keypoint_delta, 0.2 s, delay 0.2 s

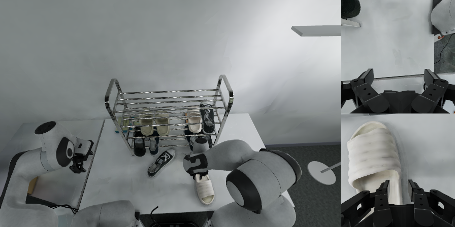R 163 1065 332, 0 94 -33, -100 1 3, 31. L -458 767 321, 3 100 1, -5 1 -100, 85. Camera 1135, -1 76 65, 100 2 0

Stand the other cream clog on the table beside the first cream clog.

R482426463591490548491515500 L500500500500500500500500500
